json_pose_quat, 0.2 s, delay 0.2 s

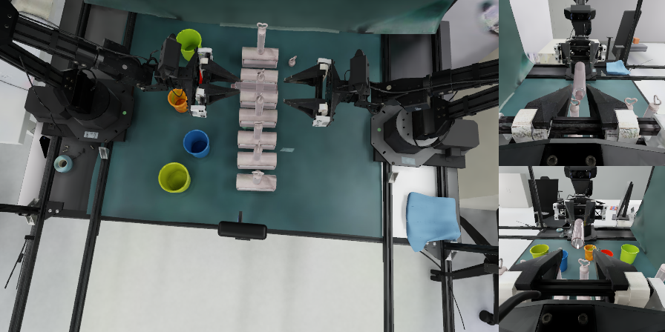R 1 -82 250, -1 100 -1, 100 1 0, 45. L -1 41 260, 0 -100 -2, -100 0 1, 19. Camera -315 -9 901, 20 1 -98, 8 -100 1
{"right": {"position": [0.001, -0.082, 0.250], "rotation": [0.497, -0.501, -0.507, -0.495], "gripper": 0.045}, "left": {"position": [-0.001, 0.041, 0.260], "rotation": [0.497, 0.506, -0.504, 0.493], "gripper": 0.019}}

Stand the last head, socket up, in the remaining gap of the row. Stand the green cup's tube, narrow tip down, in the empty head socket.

{"right": {"position": [0.000, -0.060, 0.254], "rotation": [0.502, -0.495, -0.503, -0.501]}, "left": {"rotation": [0.497, 0.506, -0.505, 0.493], "gripper": 0.000}}
